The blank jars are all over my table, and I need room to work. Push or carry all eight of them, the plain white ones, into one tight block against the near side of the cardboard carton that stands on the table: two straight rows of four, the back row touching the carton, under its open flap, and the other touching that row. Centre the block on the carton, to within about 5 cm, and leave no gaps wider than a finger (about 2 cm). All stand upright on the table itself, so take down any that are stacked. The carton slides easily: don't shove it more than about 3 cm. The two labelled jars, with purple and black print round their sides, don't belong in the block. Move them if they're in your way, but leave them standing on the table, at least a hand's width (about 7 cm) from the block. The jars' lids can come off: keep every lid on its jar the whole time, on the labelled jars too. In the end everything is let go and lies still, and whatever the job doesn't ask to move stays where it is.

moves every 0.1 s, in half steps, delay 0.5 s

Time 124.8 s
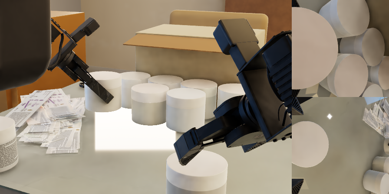C517 R527573401471570565591499542108e575456324 L476587520563573527539500408099e380520446

R504518471 L511492519
R505516475 L510490515
R505514482 L508488509
R504512485 L511486505
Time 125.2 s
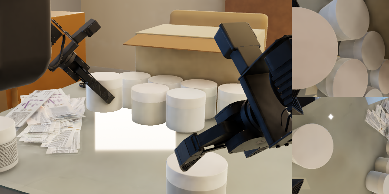C517 R527574398471571564591499542108e575456325 L477589523563573527539500408099e382520447

R504512485 L511486505
R504512485 L511486505
R504512485 L511486505
R503508491 L507490503
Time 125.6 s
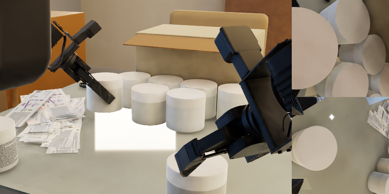C517 R527575396471571564591499542108e575456325 L477589525563573527539500408099e383520448

R501506494 L504494502
R502504496 L502496503
R501502497 L501496502
hold
hold
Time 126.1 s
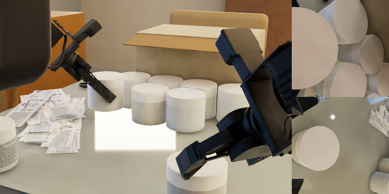C517 R528576395471572563591500542108e575456325 L478588525564572527538500408099e384520448

hold
hold
R493512512
R488526522
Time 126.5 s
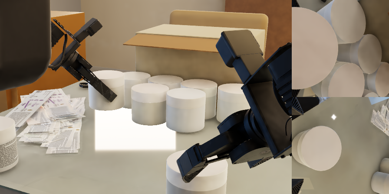C517 R528576394471572563591500542108e576457324 L478588525564572527538500408099e384520448

R482540538
R481548547
R482544548
R485540546
R487540545
R490532538 L508512502
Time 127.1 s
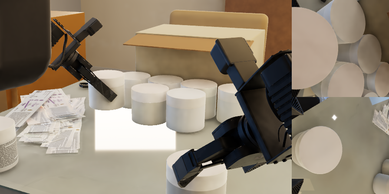C517 R525583398471573562591500542108e575466322 L478588525564572527538500408099e384520448

R493526533 L516522502
R497514521503500501460 L524530501
R501504512503500501460 L528532503
R502498506502500499460 L525524505
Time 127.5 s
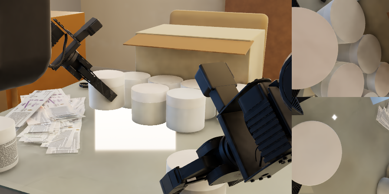C517 R521592406471573562591500542108e573480318 L478588526564572527538500408099e385520448

R501494504500500500460 L522514504
R503478512500500500460 L514506503500502500514
R508462519502500499460 L507504500500502500509
R516456549 L498500497500502500508
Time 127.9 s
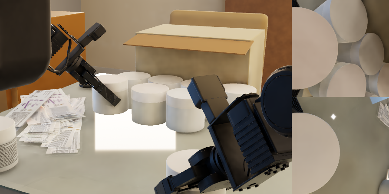C517 R520595409471572563591500542099e571486317 L482593526564572527539501408099e388521448

R521462570504502499490 L486502490499502503505
R520466573 L483504489
R518470574506500501490 L476498489
R523476578 L471492486
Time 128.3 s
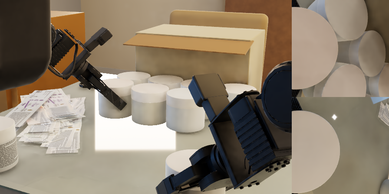C517 R521593409471573562591501542099e571485318 L485593528565571527538501408103e392521449

R530474588506504498490 L467488486
R522476565506504498490 L477498487
R518478563506502501490 L474494486
R524486568 L466486482
